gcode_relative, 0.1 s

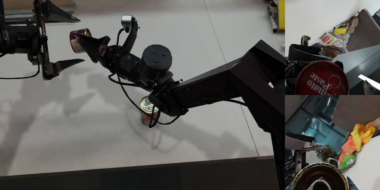R 393 118 203, 52 83 21, 54 -13 -83, 53. L 392 134 207, 35 -84 -41, 82 7 56, 87. Camera -42 9 609, 56 -3 -83, -6 -100 0

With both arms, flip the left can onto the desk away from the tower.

T1 G91 G1 X0.0 Y-0.6 Z0.0 A0.0 B0.0 C0.0 S40.3
T2 G91 G1 X0.0 Y0.0 Z0.0 A0.0 B0.0 C0.0 S83.7
